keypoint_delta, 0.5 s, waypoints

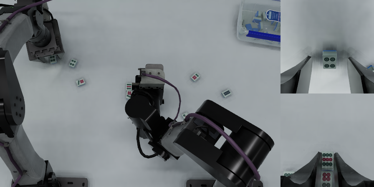R 16 815 322, 0 23 97, 100 1 -1, 15. L -272 841 399, -5 97 24, 97 0 23, 45. Camera 860, -1 95 32, 100 1 0

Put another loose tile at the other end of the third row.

R493500503507488503495491502 L503500499500501504492499500
